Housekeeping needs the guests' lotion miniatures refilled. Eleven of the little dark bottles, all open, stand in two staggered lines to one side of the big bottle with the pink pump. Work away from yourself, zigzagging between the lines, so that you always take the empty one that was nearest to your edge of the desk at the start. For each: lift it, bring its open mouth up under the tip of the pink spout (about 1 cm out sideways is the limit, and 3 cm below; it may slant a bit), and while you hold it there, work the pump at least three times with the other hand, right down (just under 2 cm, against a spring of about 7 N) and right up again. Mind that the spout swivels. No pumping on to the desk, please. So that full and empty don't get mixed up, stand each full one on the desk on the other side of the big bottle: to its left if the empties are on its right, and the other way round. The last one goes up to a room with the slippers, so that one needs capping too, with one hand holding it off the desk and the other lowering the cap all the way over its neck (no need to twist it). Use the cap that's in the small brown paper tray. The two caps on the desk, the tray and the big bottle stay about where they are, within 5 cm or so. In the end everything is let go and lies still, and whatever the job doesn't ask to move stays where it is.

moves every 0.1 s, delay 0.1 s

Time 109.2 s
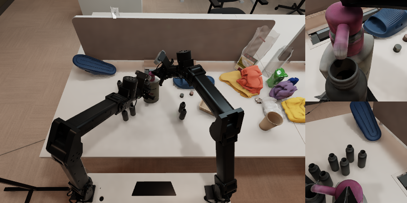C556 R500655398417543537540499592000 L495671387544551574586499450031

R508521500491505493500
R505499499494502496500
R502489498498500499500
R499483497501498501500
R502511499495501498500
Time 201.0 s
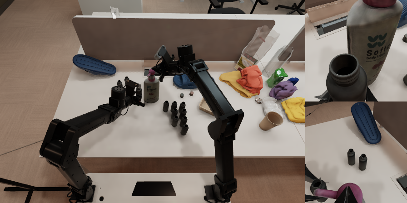C556 R500648397417544536540500592000 L485681384546546576586497449030

L518488493496499501490
L515482508497498501490
L514479518
L514484519
L507494512
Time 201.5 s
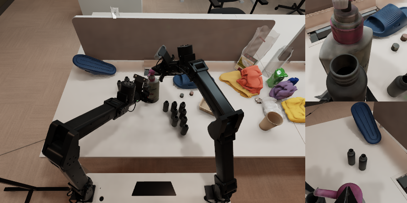C556 R500648397417544536540500592000 L494672385546548575586497450030

L502501503
L500504499
L500502500
hold
hold
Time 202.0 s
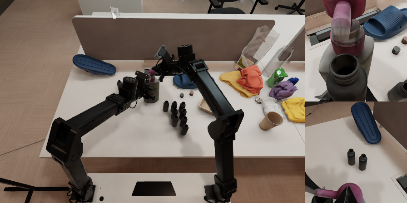C556 R500648397417544536540500592000 L495671387545549575587497450030

hold
hold
hold
R502515501498502498500
R504530502495503496500
R506534503495504495500
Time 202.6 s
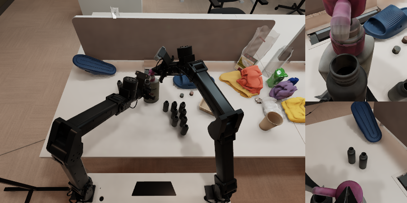C556 R500650397417544535540501592000 L495671387545549575587497450030

R508542502492506493500
R510556503489507491500
R511559503488508490500
R511547503489507491500
R511544501488507490500
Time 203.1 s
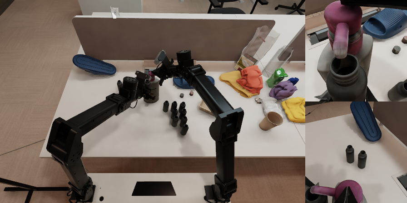C556 R500655398417542536539499592000 L495671387545549575587497450030

R508522499491505493500
R505499498495503496500
R502488498498501498500
R499481498502499501500
R502511499496501498500
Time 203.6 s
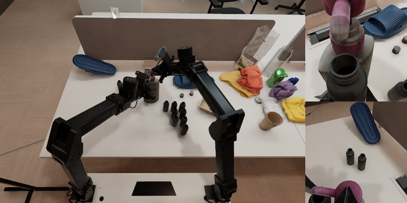C556 R500650398418543537540499592000 L495671387545549575587497450030

R504530501493503495500
R505530502494503495500
R507543501491505493500
R509557501488507491500
R510559501487507490500
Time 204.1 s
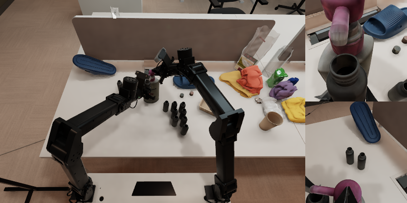C556 R500653398417543536540499592000 L495671387545549575587497450030

R510546502489507491500
R510544500488507491500
R508521498491505493500
R505499497494502496500
R502489497498500498500
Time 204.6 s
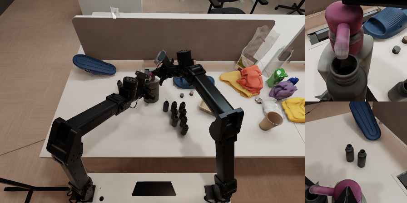C556 R500654398418544536540500592000 L495671387545549575587497450030

R498481497502498501500
R501511498496501498500
R504528500494503496500
R505530501494504495500
R506542501491505493500
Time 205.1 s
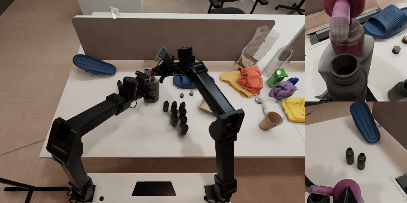C556 R501650398417543537540499592000 L495671387545549575587497450030

R509557501488506491500
R510560501487507490500
R509547501489507491500
R510544500488507491500
R507522498491505493500
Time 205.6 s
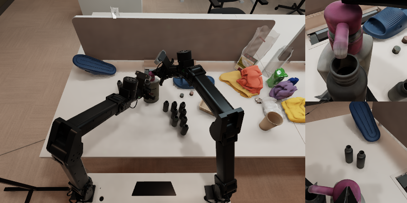C556 R500655398417542537540498592000 L495671387545549575587497450030

R504499497494502496500
R501485497497500498500
R498475496501498501500
R499491496
R498498497
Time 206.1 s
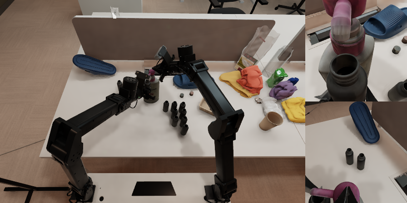C556 R501648398418544536540499592000 L495671387545549575587497450030

R499501498
hold
hold
hold
hold
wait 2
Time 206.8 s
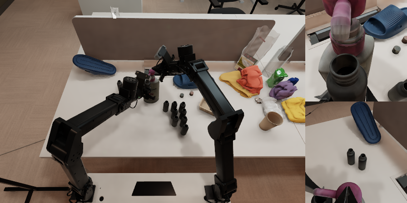C556 R500648397418544536540500592000 L495671387545549575587497450030

hold
L494504490
L489508480500502500490
L488510474501503499490
L491507474503504498490
L507510477505506498490
L522513481506508498490
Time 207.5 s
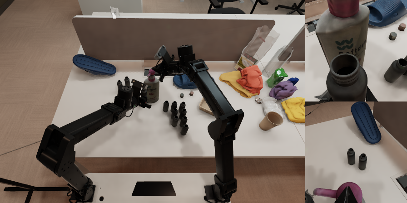C556 R500648397417544536540500592000 L492677377547550573585496448030

L522509487505507498490
L522511490505507497490
L525515490505508497490
L531520486505510497490
L522512490505507498490
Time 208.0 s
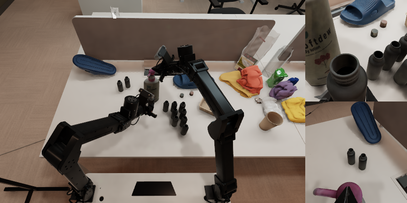C556 R500648397417544536540500592000 L503685371556544570579497439030

L521511492505507497490
L524516493506508497490
L530523490505510497490
L522515492504507498490
L519515496504506497490
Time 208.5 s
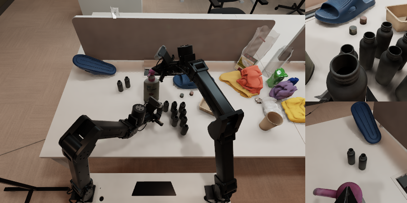C556 R500648397417544536540500592000 L514694367565539565571498430030

L519521498504505497490
L519525497503506498490
L516519499503505498490
L512514503504503497490
L506508501503502498490
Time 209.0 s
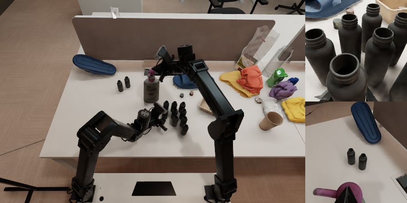C556 R500648397417544536540500592000 L522705367570535562567498426030

L502502499
L500503497500501501525
L500502497500501501525
L500502497500501501521
L500501498500501501505
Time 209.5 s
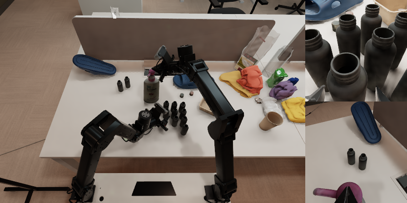C556 R500648397417544536540500592000 L523706367571532563567499425051

L491494493
L482486488500499501500
L473479491500498500500
L467478497501497500500
L465482498500497500500
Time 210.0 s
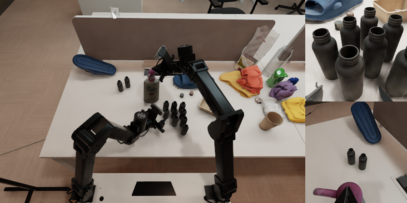C556 R500648397417544536540500592000 L516701363570533563567499426054

L477489499
L478492503500498500500
L471493505499497501500
L463490510500495501500
L475493507500497500500
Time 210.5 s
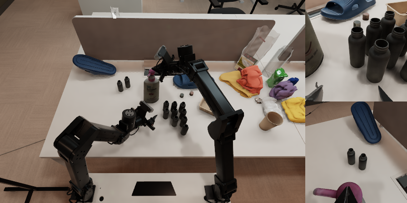C556 R500648397417544536540500592000 L502696365566534567572499430054

L477496508500498500500
L473496509500498500500
L464494514500495501500
L476495510500497501500
L477497511500497500500
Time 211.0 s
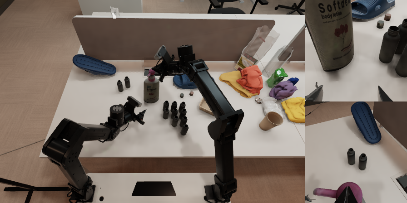C556 R500648397417544536540500592000 L487693370560534572577499436054

L474496514500498500500
L467494519500496500500
L478494513
L480495513500497500500
L476495517500497500500
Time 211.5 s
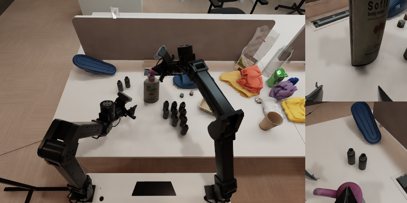C556 R500648397417544536540500592000 L475692377556535575580498441054

L469495523501495500500
L479498515
L481499515499498501500
L478498519500498500500
L470498524500496500500
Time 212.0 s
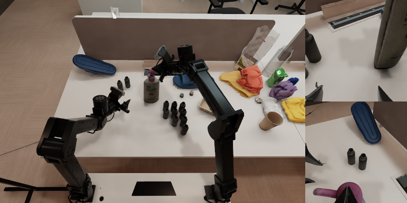C556 R500648397417544536540500592000 L464690385551535579584499446054

L480500516499497500500
L483498517500498501500
L482498521500497501500
L478498522500496500500
L480499519499497500500
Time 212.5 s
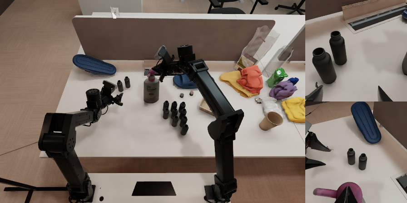C556 R500648397417544536540500592000 L453690395546535582587499452054

L490500510
L495500509500500500500
L497499511
L496498512500499500500
L497498510
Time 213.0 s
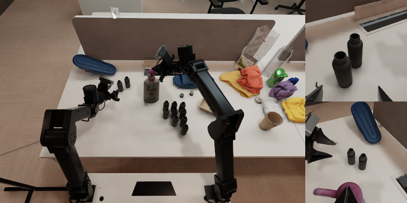C556 R500648397417544536540500592000 L448690401543535583589499454054

L496499508
L495500508
L495499508500499500500
L497499507
L497499506
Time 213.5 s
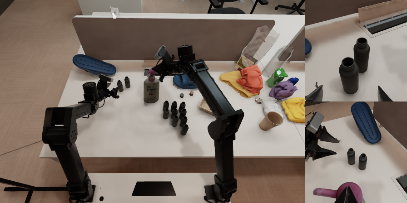C556 R500648397417544536540500592000 L447690405543536583589499455054

L498500503
hold
hold
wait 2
L502507507501499499500
L505515513
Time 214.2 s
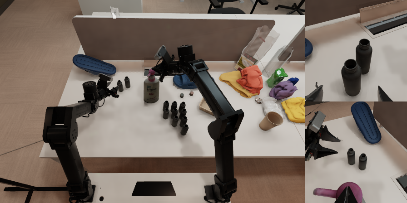C556 R500648397417544536540500592000 L446690407542535583589499455054

L508522519502499499500
L511523523503499499500
L509515518504499499500
L507512516503499499500
L507511518503499499500
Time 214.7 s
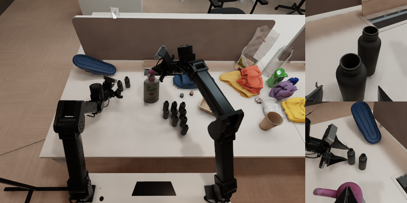C556 R500648397417544536540500592000 L449702414542534584590499455054

L505508512502499499460
L502503504501499499460
L500496502501499500460
L500495502501499500471
L500496502501499500471
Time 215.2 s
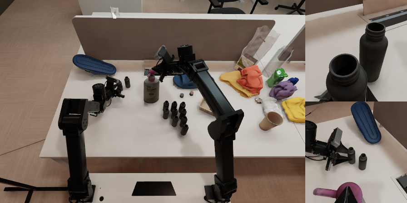C556 R500648397417544535540500592000 L451705418542533584590499456030

L500497501501500500471
L502486497
L504476493500500500490
L515465480498501500490
L524463468496501501490
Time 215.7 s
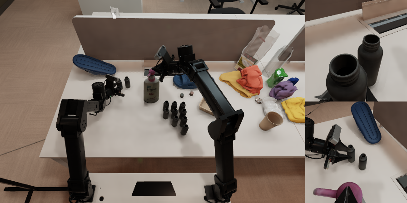C556 R500648397417544535540500592000 L452699416542533585590500456030

L528473465495502501490
L525484469495501501490
L520492471494500502490
L513496480496500501490
L515494481497500501490
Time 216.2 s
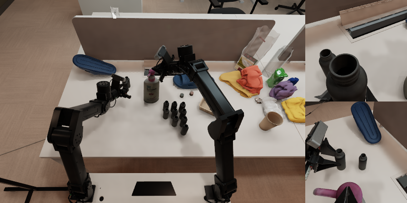C556 R500648397417544535540500592000 L464687403544538581588499453030

L519494477496500501490
L525491472496501501490
L517494480497500500490
L515497481496499501490
L519497477496500501490
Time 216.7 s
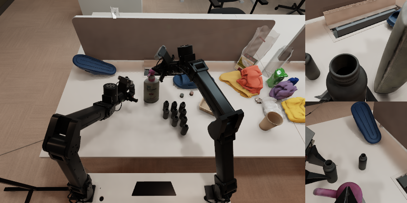C556 R500648397417544535540500592000 L474683393544542579588498452030

L526493473496501501490
L518496481497500501490
L516497482496500501490
L520497478495500502490
L521495478496500502490
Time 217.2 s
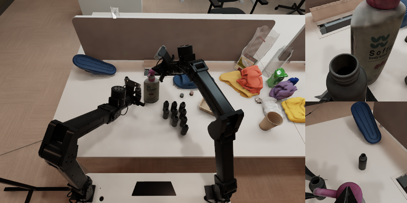C556 R500648397417544535540500592000 L484680383545546576587497451030

L520489493
L517483508498499501490
L516480518
L514484521
L507494513
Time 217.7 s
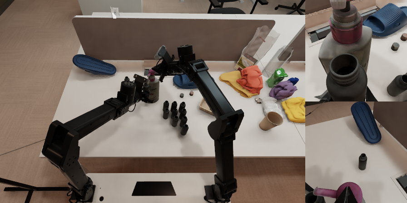C556 R500648397417544535540500592000 L495672385545548575586497450030

L502501504
L499505499
L499503500
hold
hold
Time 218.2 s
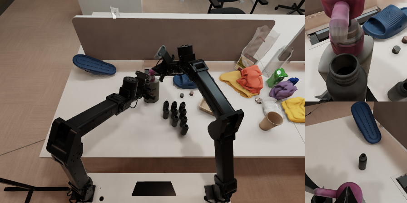C556 R500648397417544535540500592000 L495671387544550575587497450030

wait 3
R502515501497502498500
R504530502495503496500
R505534504495504495500
R506543504492505494500
R508557504489507492500
R509562503488507491500
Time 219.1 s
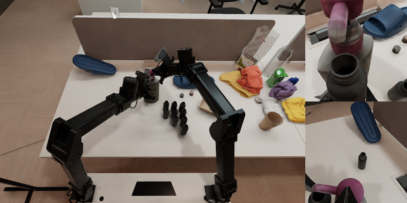C556 R500652397417543536540499592000 L495671387544550575587497450030

R510550503489507491500
R510544502488507491500
R507522501491505493500
R504499500494502496500
R501489499498500499500
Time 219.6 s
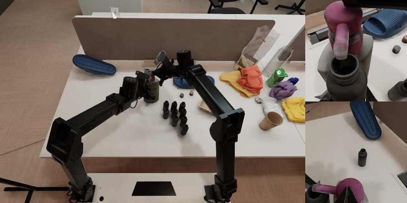C556 R500654397418544536540500592000 L495671387544550575587497450030

R498483498501498502500
R501512500496501498500
R503528503494503496500
R505532504494504495500
R507543503491505494500
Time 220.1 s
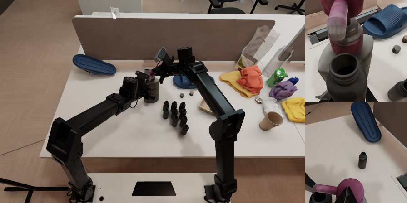C556 R500650397418543536540499592000 L495671387544550575587497450030

R509557503488506492500
R510561504487507490500
R510550504488507491500
R510544503489507491500
R507522501492505494500
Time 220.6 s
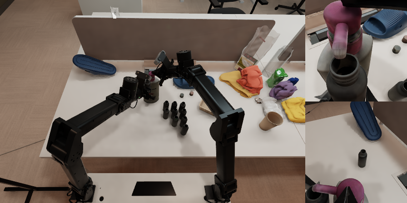C556 R500655397417543536540499592000 L495671387544550575587497450030

R504499500495502497500
R501489499497500499500
R498483499501498502500
R501513501496501498500
R504531503493503496500
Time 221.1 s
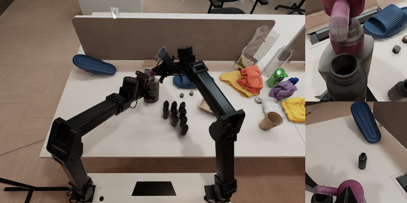C556 R500650397418544536540500592000 L495671387544550575587497450030

R505533505493504495500
R507543504492505493500
R509557504489507491500
R510561504488508490500
R510550504489507491500
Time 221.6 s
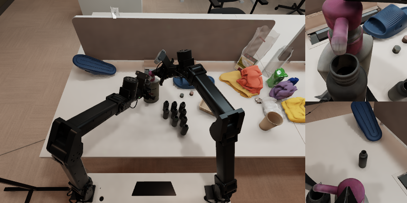C556 R500654397417543536540499592000 L495671387544550575587497450030

R510544503488507491500
R507522501491505494500
R504499500495502496500
R501485500498500499500
R499477499501499502500
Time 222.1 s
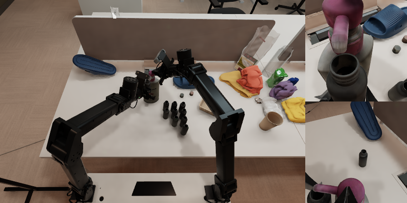C556 R500651397418544536540499592000 L495671387544550575587497450030

R499493499
hold
R500503501
R500503501
R500503502
R500503502
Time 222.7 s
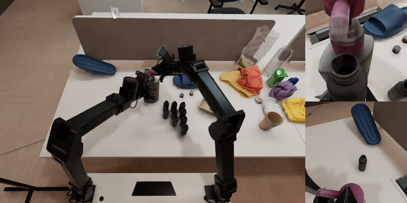C556 R500647397417543536540499592000 L495671387544550575587497450030

R500503501
hold
hold
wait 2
L496503491500501499490
L491508481
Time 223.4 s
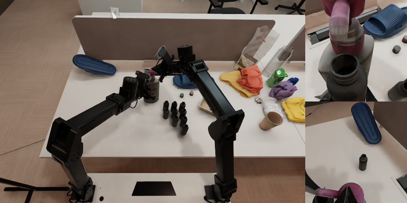C556 R500648397417543536540500592000 L495672386544550574587497450030

L493511471502504499490
L499509468504505498490
L503509468504506497490
L512509471505507497490
L521510473505508497490
